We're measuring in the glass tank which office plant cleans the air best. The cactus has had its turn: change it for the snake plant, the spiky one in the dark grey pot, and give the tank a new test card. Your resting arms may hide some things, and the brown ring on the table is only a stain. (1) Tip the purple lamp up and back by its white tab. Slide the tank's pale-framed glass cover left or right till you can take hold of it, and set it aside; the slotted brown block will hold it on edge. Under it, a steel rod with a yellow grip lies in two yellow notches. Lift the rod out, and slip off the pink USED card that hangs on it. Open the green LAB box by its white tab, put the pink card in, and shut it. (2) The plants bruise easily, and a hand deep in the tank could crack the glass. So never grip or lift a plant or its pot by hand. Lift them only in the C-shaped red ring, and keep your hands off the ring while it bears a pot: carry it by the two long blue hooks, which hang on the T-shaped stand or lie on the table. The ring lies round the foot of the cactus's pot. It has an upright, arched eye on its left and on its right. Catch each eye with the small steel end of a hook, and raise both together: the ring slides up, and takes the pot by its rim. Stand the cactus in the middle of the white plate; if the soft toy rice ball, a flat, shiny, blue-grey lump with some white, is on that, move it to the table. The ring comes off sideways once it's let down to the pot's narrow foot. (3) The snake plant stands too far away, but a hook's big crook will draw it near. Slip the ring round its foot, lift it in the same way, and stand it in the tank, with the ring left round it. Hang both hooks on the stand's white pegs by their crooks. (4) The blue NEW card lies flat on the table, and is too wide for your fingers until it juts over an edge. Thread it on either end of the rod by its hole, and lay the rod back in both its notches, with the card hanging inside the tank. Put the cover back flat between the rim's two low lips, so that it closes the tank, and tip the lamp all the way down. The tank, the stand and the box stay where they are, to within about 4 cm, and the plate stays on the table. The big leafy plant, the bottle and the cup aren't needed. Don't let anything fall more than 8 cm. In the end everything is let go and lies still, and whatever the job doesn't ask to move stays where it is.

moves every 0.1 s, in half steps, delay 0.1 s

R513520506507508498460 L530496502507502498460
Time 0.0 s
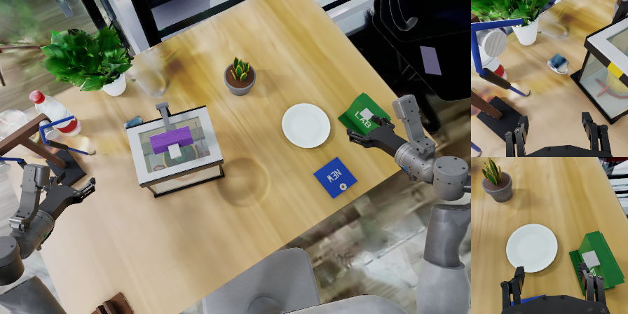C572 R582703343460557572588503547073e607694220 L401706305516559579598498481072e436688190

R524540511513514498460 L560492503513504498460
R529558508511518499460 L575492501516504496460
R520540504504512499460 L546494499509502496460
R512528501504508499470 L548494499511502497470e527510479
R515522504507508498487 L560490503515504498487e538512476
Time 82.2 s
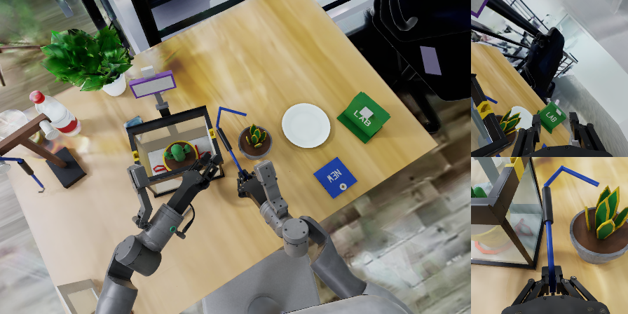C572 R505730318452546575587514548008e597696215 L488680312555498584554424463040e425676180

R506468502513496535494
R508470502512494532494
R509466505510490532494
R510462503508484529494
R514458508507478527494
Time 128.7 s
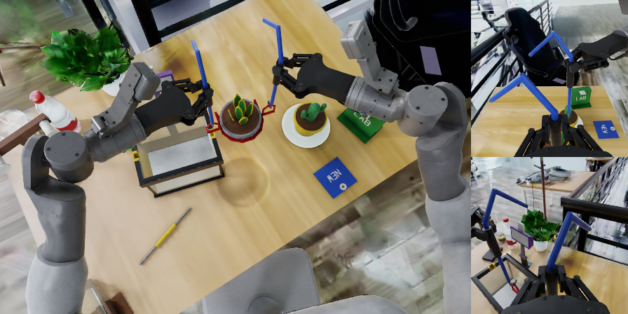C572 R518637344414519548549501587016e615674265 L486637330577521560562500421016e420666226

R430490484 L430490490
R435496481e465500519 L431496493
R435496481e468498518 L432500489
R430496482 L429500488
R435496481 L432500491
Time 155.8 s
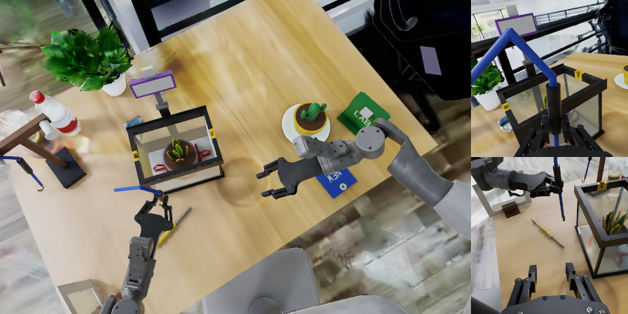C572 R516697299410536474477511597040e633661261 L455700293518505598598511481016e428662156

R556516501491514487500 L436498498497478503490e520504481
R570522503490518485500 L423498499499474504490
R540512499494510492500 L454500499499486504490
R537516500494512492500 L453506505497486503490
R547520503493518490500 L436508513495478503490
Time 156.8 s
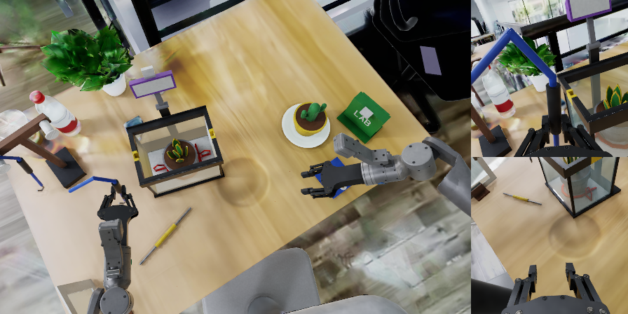C572 R543707303415553497512525596040e649645248 L428701299486509599598515512016e432668157

R538536513492532491500 L465514534499486498490
R538546511492534491500 L459512540498484499490
R528544510491534495500 L463510541500486500490
R522546510490536497500 L464512540500486500490
R518546511492536498500 L464514540498486499490
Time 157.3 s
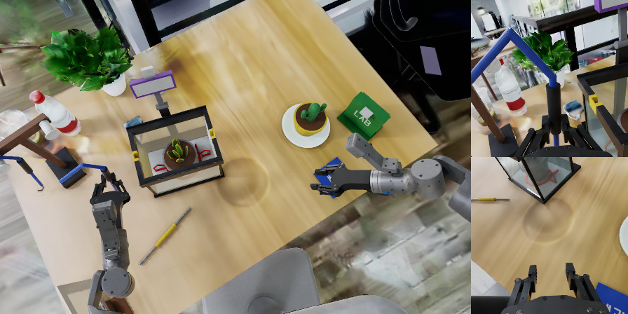C572 R552716309420558518541529587040e652641243 L419704307475510596596515524016e434677165

R516546511491534493500e500514485 L467510534500486500490
R517548513490534491500e499520487 L471506529500488500490e518530532
R518546518491532487500 L473508523500488500490
R522548519488528482500 L471506523500488500490
R521540523488520476500 L473508523499488502490
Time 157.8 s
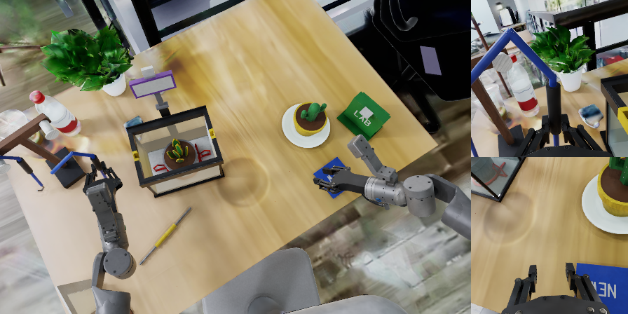C572 R559727315434565537566528569040e652643241 L412706314465510593593515533016e437683173

R521532527489514472500 L473506523499490502490
R520524531489508472500 L473508523499490502490
R520522531490504470500 L471506521499488502490
R509508521494502484500 L484506514500492500490
R504506516494500486500 L486504513500494500490
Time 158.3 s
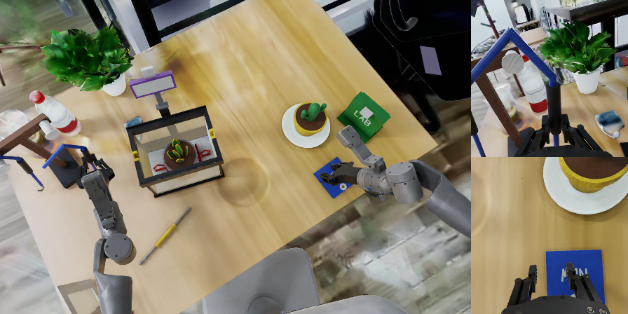C572 R566737321459584535580514558040e648652246 L404707320455509589589517543016e439687181

R515516515491500481500 L484506512499492502490
R507512519492500483500 L484506514499492502490
R503506511496500491500 L491506508
R500506506498500493500 L492504506
R505510504497500489500 L491504508500496500490
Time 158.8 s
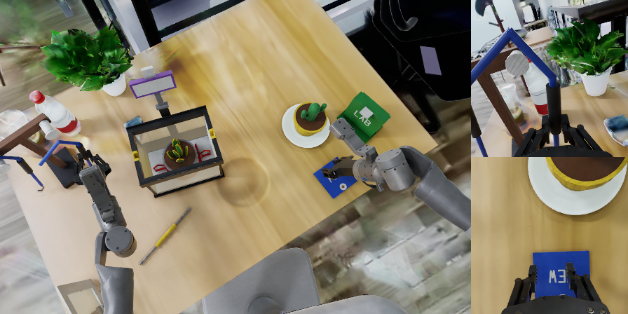C572 R569740324470590530581507558040e644656250 L401707322451509587586518547016e440689185

R502510507495500490500 L491504508
R500508506494500492500 L493504509500496500490
R504506507496500491500 L492504506
R503508505496500491500e489494524 L493504509500496500490
R501506504497500495500e493486523 L494504507
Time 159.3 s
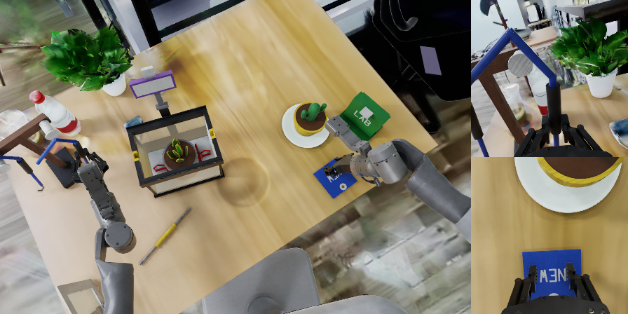C572 R572742326480594527582501557040e640659253 L398708323448508585585518550016e440690187

R501502504 L499504504
hold
hold
hold
hold
hold
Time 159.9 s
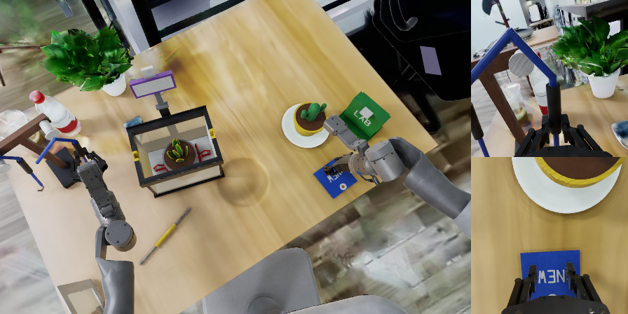C572 R572743327482595526582500558040e640657256 L398708324447508585584518551016e440690189

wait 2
R493512510505500504500 L487500517
R486524521512500508500 L472502534
R484532520514500510500 L466498540
R483536516512500510500 L468498539
R491536508507500506500 L469498537
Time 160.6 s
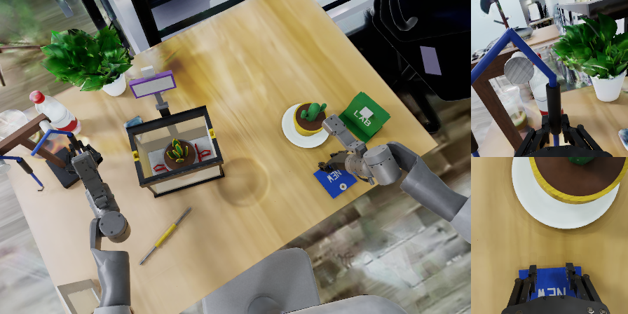C572 R569746332476591535582499557040e639659255 L393709330447509585584519551016e439690194

R497534497 L469498537
R501520496 L481502524
R499508496 L495506509
R509502482 L502514501
R520502466 L502512501
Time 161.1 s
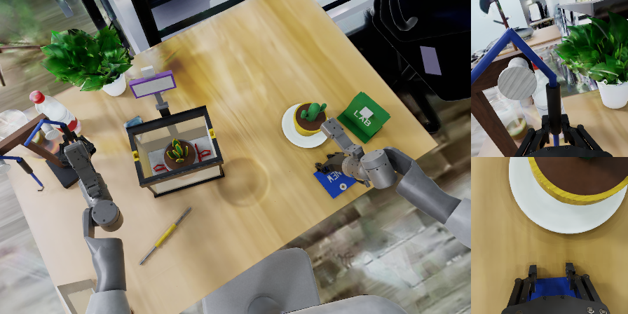C572 R568751332474589537582500557040e639660255 L388710335447508584584518551016e438690201

R527502456 L500510500
R527504456 L501508502
R524504459 L501506502
R521502464 L502504501
R518502468 L500502500
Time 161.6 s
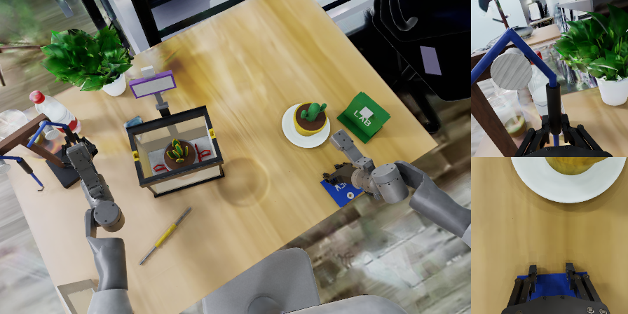C572 R574751323474589537582500557040e644656250 L388712335447508584584518551016e439690202

R510504480
R507504483 L502502501
R507502481 L502502501
R510502480
R509504484 L500502500
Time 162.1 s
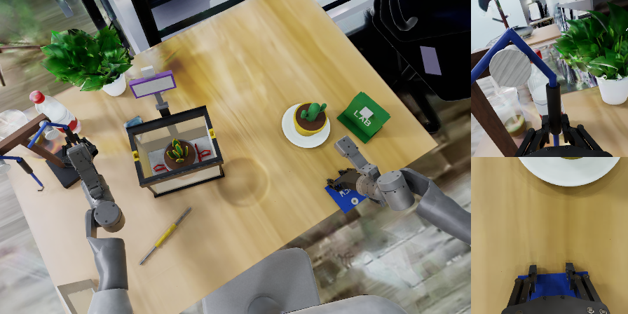C572 R576751319474589537582500557040e646653247 L388713335447509584584518551016e439690202

R509504484
R507502481 L502502501
R507502483
R503504488
R502504494
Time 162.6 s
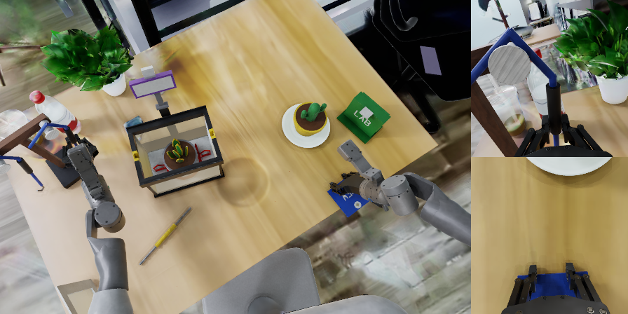C572 R578751317474589537582500557040e648651246 L388714335447509584584518551016e439691202

R500502494
R500502494
R500504494
R500504494
R500502494
R500502494
R500502494
R500502494
R502504494
R501502496
R501502496
R501502496
R501502496
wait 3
R499480502498502508500 L500500500500500500521
R499456504496506515500 L500500500500500500521
R502460513495510524500 L500500500498500499517
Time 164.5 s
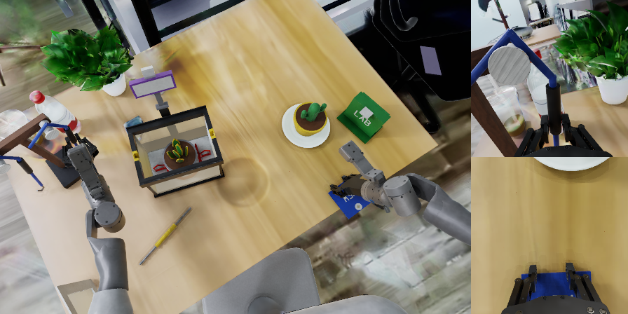C572 R578749315471589535583505556040e649649245 L388714335447508585584518551025e439691201

R503478511493512531500
R512492508493514531500 L515496475
R514492508494516529500 L529494450
R510496507495510517500 L521502454
R510496509495508517500 L527508456492504498500
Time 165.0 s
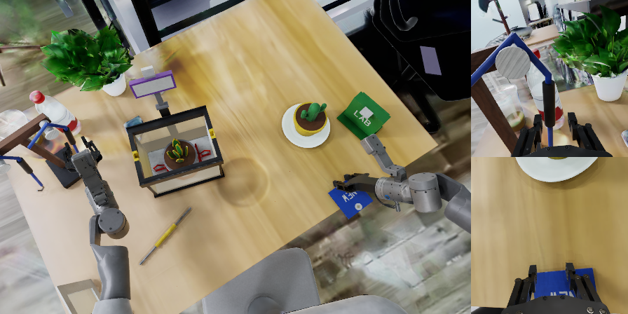C572 R579745316453582533583530546040e652643243 L392713331448509585584518550036e439690196

R505490510494512527500 L536508448487510496500
R512494510496510520500 L529508456488510499500
R510496507496510522500 L531512463484516498500
R506490508493514531500 L541518460477522493500
R512494508491516531500 L542520454473524494500e474466445
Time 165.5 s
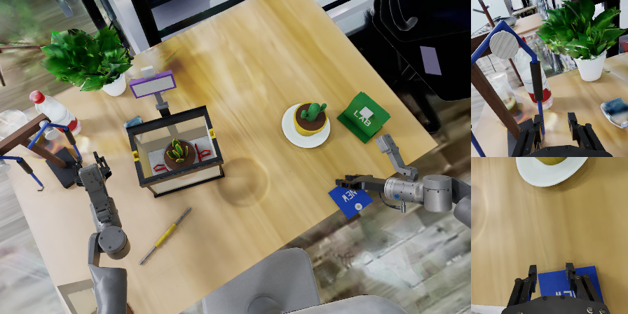C572 R579743316438572532578551537040e652643242 L401715321458520588590520538036e436687184

R510494509491514533500 L544520454474526495500e476464452
R511494505493514533500 L544522454476526495500
R517496505493516531500 L543526452474526497500
R533498493493518531500 L543530452474528497500
R546498486493520531500 L542530454478530498500
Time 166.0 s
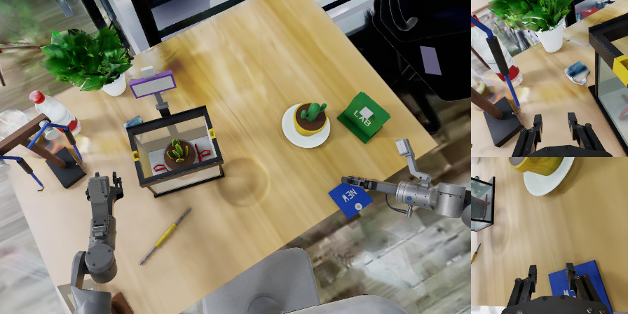C572 R581741316424555535564573523040e651646241 L412721311479540589597521514036e430678173

R560504473492520527500 L538532455480528498500
R565504469493518523500e501512473 L535530458480524498500
R553504474495514517500e500512477 L526524468484518498500
R551506475494518519500 L528524466484520498500
R555508468495522524500 L537530459480526498500
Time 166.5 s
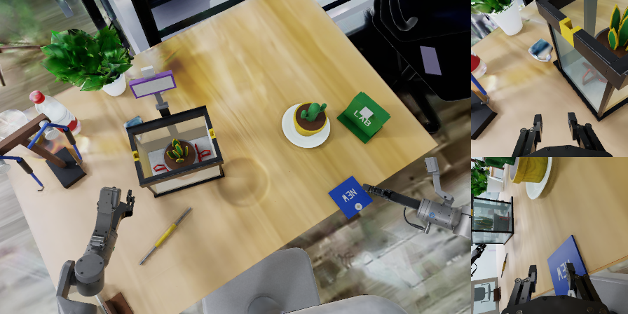C572 R596740309419536546545589508040e652649235 L423728301502556583597518485036e422667169

R541512474496514513500 L523520469485518500500
R528518475495516511500 L525520470486518498500e490482499
R526516476493524519500 L539530459482526497500e484478504
R518530468490526520500 L542534449478530498500
R507532469488526519500 L540534447477530500500
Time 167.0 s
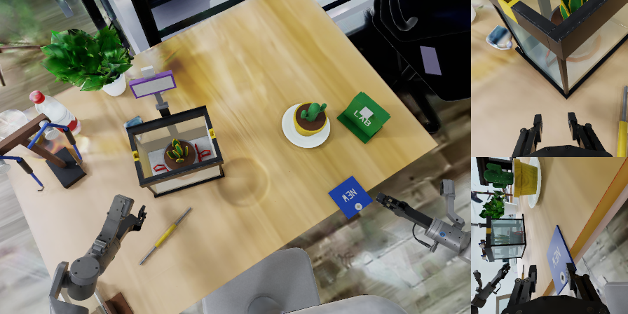C572 R605743302423526559529596496040e651653231 L433735291520567571592512462036e417660169

R500524477492520514500 L537528442477526500500
R501516484495512509500 L532520440481520501500
R502508494498510506500e493516479 L529512448485516500500
R501508496499508504500e493514479 L523508457487514501500
R501506498499506504500 L517506463489510501500
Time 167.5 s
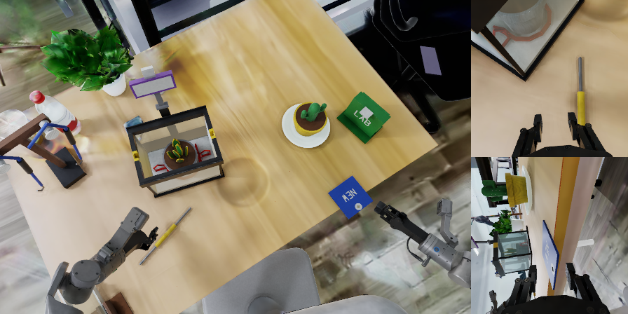C572 R605748297430522568518597486040e649658226 L442740278533577554583504444036e413652171

R501504498 L513504468493508502500e500488494
R502502501501504502500 L512502474493508502500
L510502480494504500500
L509500484496504501500
R503500505500504500500 L509502484
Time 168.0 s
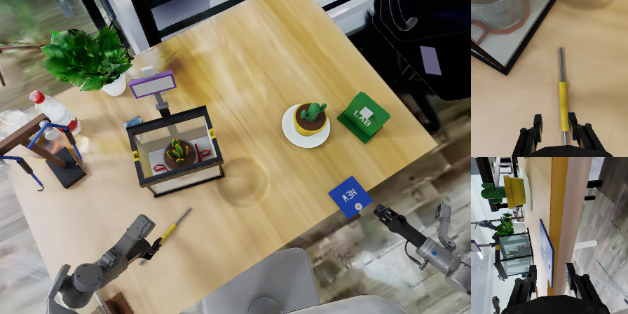C572 R605750296431522569516598485040e648660224 L445740272536580548579501439036e412649170

R501500502 L506502485496504501500
L506502487
R498500501499502502500e496508486 L506500487496504501500
Re496510484 L503502488
L499500496
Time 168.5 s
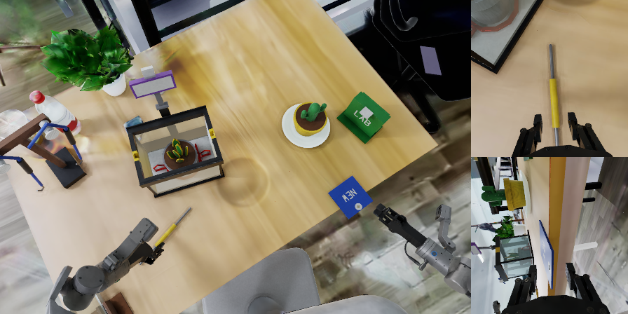C572 R606750296432522570515598484040e648660223 L446740270537581545577500437036e411648170

hold
hold
hold
R486504513 L507518506
R477508523 L513530512
R476504526 L510530515
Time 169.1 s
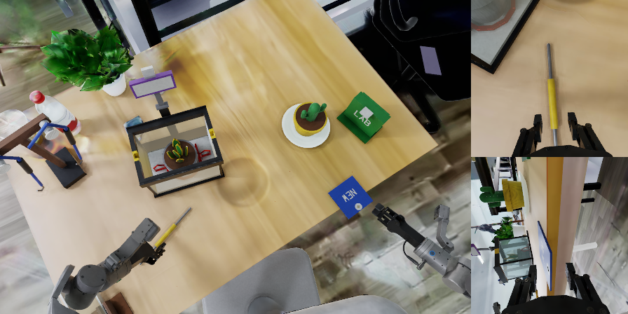C572 R604751297433522571515598483040e647661222 L447743270537582544577499436036e411649171

R481504522 L508524515
R485504516 L507520512
R488502513 L505516512
R490502512 L505512510
R490502512 L506512508
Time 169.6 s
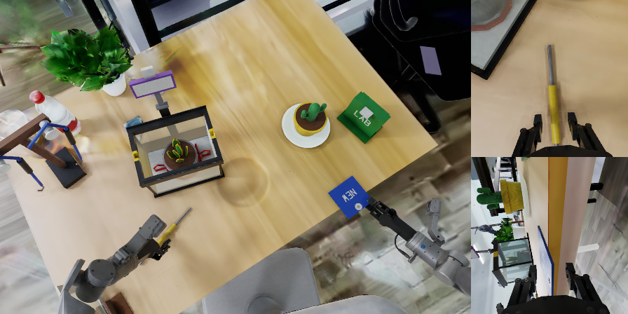C572 R600752301433522571514598484040e645664223 L449748272537582544577500436036e412655174

R490502512 L504512507
R493502510 L504512507
R493502510e493512494 L505510505
R494502507e494510492 L503506503
R501500504
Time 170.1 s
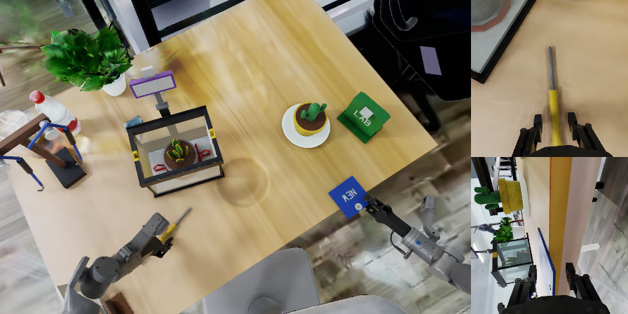C572 R598752303432521570514598484040e644666223 L450750274537582544577500436036e413658175

hold
hold
hold
R502502499500500500461 L502502501505500497500
R502500499500500500461 L502500501510500495500
R500498500502500501474 L499502498510500493500
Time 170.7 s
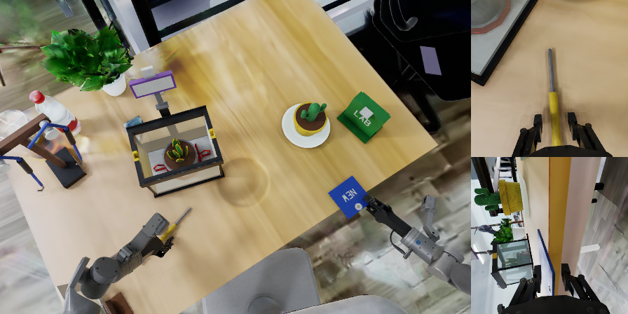C572 R598753303433522571514598484018e644666222 L451750274538580546576500436036e414658175

R499498502502500501493 L496502499509500492500
R500502500500500500495 L499502498507500491500
R500502500498500499495 L499500498506498493500
R501484498499500498495 L499500498505498495500
R501470496
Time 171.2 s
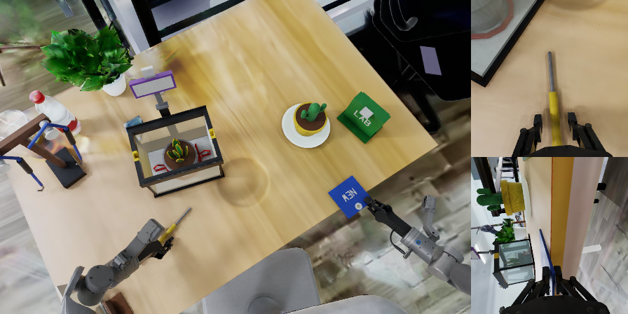C572 R598752304433521571514598484006e644666222 L451750274543574551576500435036e415658172

R503468497 L500500500503500497500
R502484494
R501484498
R500480500 L500500500503498497500
R502480501
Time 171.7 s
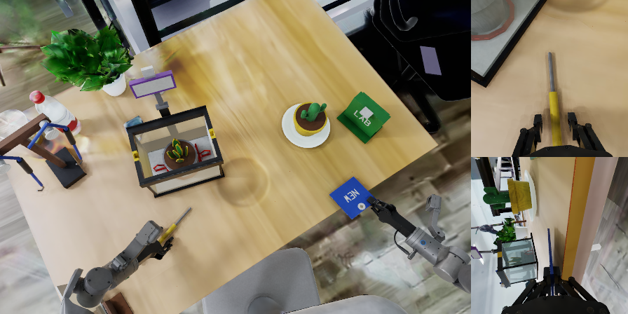C572 R598746303433522571515598484004e648660222 L451750274544572553576500435036e415658172

R500484500
R500484500
R499484502 L499500502502500499500
R499484502
R499488502
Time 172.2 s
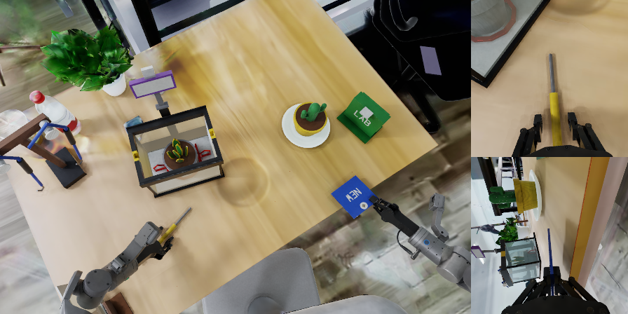C572 R598743303433522571515598484004e650656222 L451750275545571554577500436036e415658171

R500492500e500500492
R500496500e498504491
hold
hold
hold
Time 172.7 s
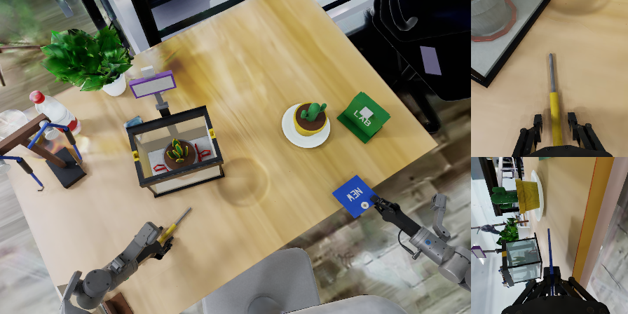C572 R599742303433522571515598484004e650655221 L451750275545571555577500436036e415659171

hold
R474484511499496502498 L501500498501500498464
R450472523499494504498 L501500498501500498464
R441460533501496504498 L498500499500500500477
R460470524 L499498502500500500490
R460470522499496504498 L499498502500500500490
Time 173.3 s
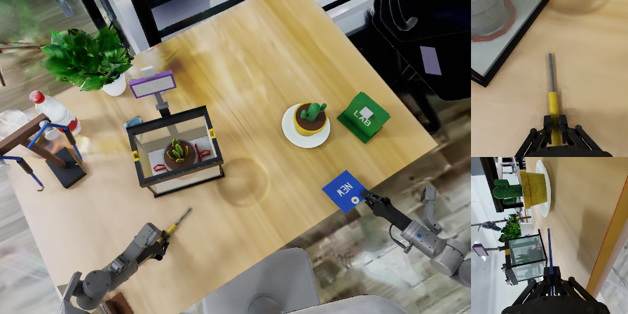C572 R590737306431521569514598483004e651654222 L451751274546570554576500436011e416659171

R451468527497494503498 L499498502500500500490
R440458535499494504498e498506499
R460470524e496510493
R460472522501498502498 L499478502
R451474526498496499498 L501456502
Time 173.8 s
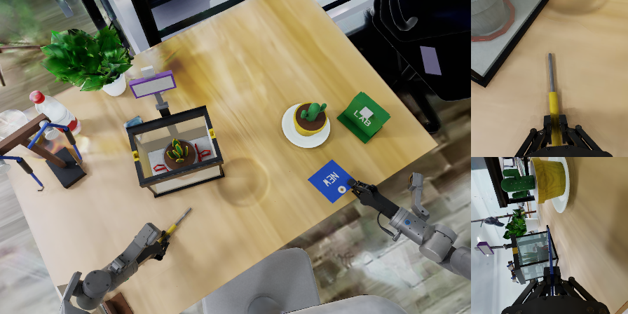C572 R578731312428522566513597482004e651654223 L451750274546570554576500436011e415658171

R440460535 L501448502
R459468526502498501498 L502466501
R461472528501496498498 L517466507500502500490
R454472537500496494498e489522501 L533458516499504498490
R442460544502496494498e485532502 L541448522501506496490
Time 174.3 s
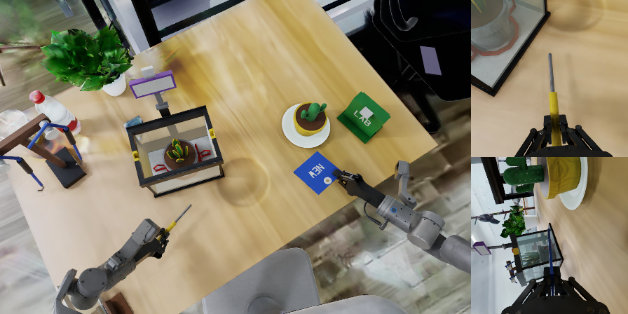C572 R567725318426525563516597480004e650656225 L453740275547570553576499435011e413652171

R460470530 L528462518
R463472533501498496498 L532464520501504498490
R455476541499496489498 L541460522499506498490
R444462551501496488498 L552450528501508496490
R461470535502498492498e480530511 L536466519503506497490e503518511
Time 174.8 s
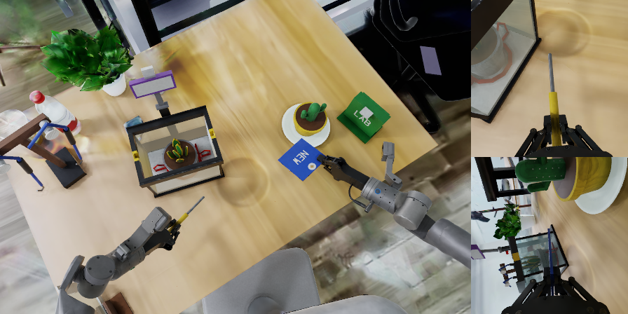C572 R556720327427532560525595479004e646662228 L463730280551570551573496432011e412653174

R462472537500498492498e475534514 L536466521503506497490e505522512
R458478546500498485498 L543460523499504496490
R449464556502496484498 L554448530501506496490
R462472539503498490498 L538464521503506497490
R462472539503498488498 L535464523503506497490
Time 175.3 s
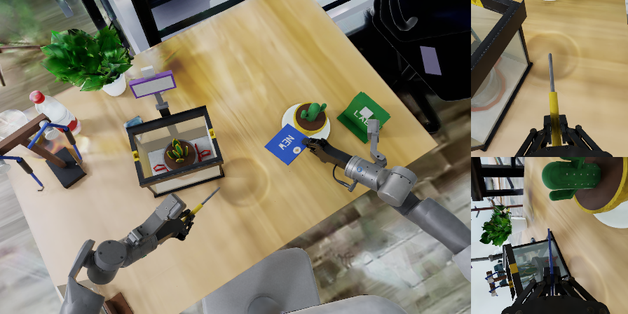C572 R547716336430542558536591479004e640669234 L472722285554569548570494429011e412658178

R458480544501498482498 L540460526499506498490
R449466556501496482498e446532557 L551448533501508496490
R465474542501498488498e459524540 L534460526503506497490
R463472541503498488498 L526462532505506497490
R462480547502496480498 L525456543504506499490
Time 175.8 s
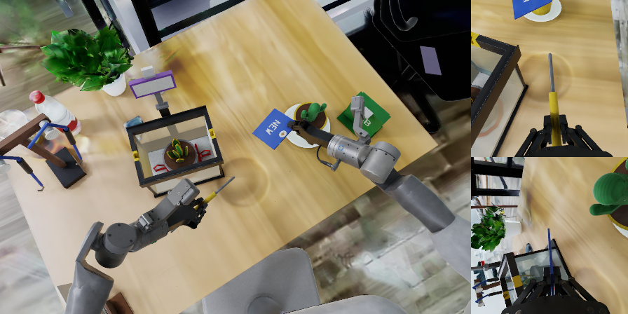C572 R536711346435551556550584480004e630675246 L481712291559567545566493425011e413664187

R447468555504492478498 L526448553506508502490
R466474538504496487498 L517466536504506501490
R470478531504494487498 L507468541506504502490
R472484534504492480498 L504466553505506504490
R461472541506490479498 L504456566509508505490
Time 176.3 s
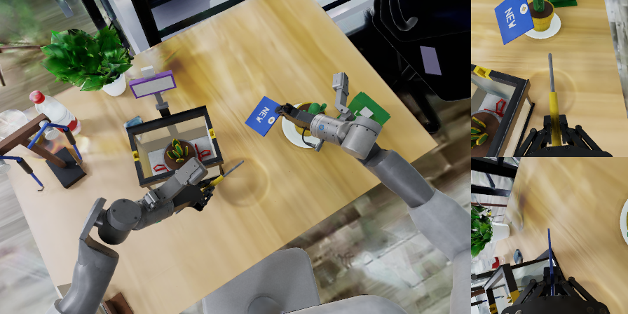C572 R528707356442561554565575484004e620675259 L486703301561566544562495421012e414668199

R475480528503494488498 L502472542506504502490
R474480526506490485498 L502482536505502504490
R470482531508484473498 L502488542507502506490
R465472529511478470498 L504482553509502507490
R474472526512476472498e461472543 L504482553507502506490
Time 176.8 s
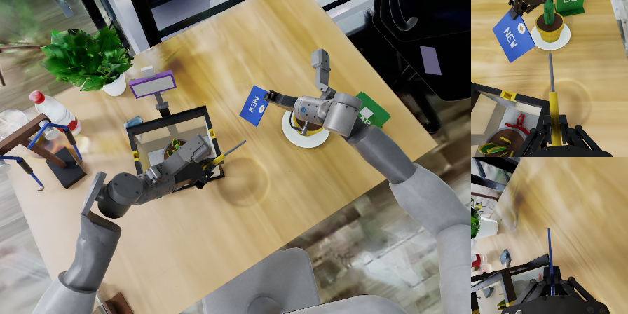C572 R520703362449569551579561497004e611671271 L486697313559566546559503419012e416668211

R484480518514476473498e472476532 L503488547506502508490
R487482511513476475498 L501496540506500508490
R487482509513474475498 L503500534507500506490
R487482509513474475498 L502500536507498506490
R489482509512474474498 L502498538506498508490
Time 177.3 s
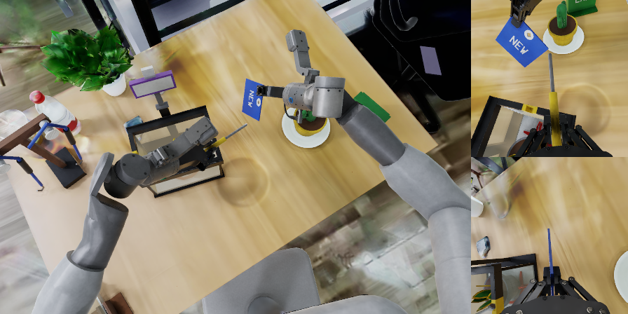C572 R516698365455575548589539522004e604664280 L486696323556567549558510419012e418668220

R489482509512474474498 L502498536506500508490
R489480509513474477498 L502498536506500508490
R487482509513474477498 L502500536507498506490
R489482509513476475498 L502500536507498506490
R488482507511478476498e488444526 L501502534506498508490
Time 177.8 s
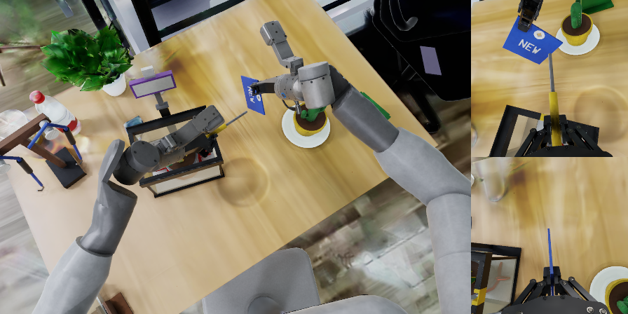C572 R513695367462580547587515547004e600656286 L486696332550568553558518421012e421668227

R492486506506484485498e498448520 L502500523505500505490
R495490503505492491498 L502498515
R496496499504498495498 L501500513503500503490
R488498492503498497498 L502500513
R486496492e502470509 L503500511
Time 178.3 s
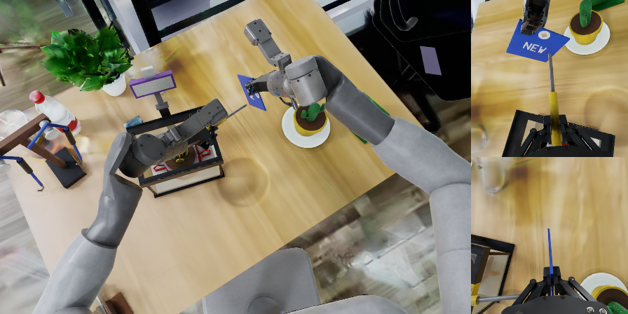C572 R510693367465581547583503556004e598648289 L487696337548569555558522422012e422667230

R486496492501496498498e503464511 L501498513503498503490
R494494498504496495498 L501498511
R492494498 L502500509
R493498496 L500500508
R496498499e501482504 L499500504
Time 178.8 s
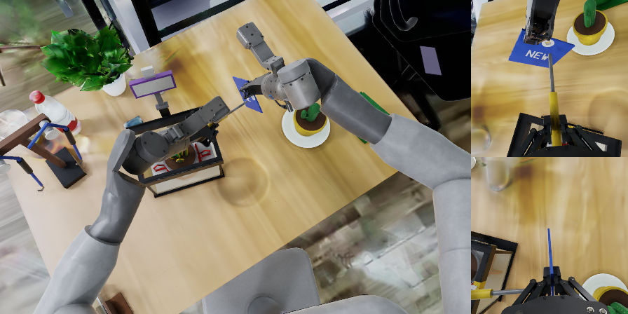C572 R507693365466581547582501558004e598644291 L487696339546569556558524422012e423667232

Re503482505
R503496503
R501496502
hold
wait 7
R497502497500498500498
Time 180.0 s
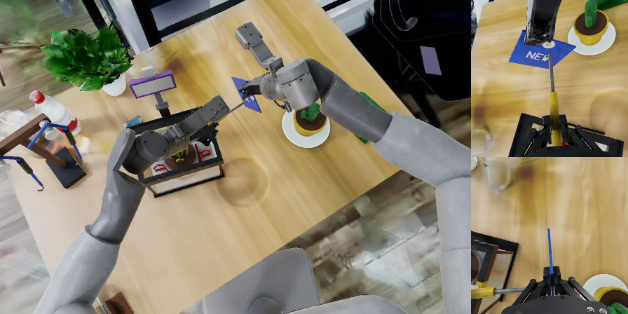C572 R507692365466581547582501558004e598642291 L487696339546569556558524422012e423667232

R493504496
R491504493502498501498
R488506492501496502498
R488508490e503488503
R495506495e503486503
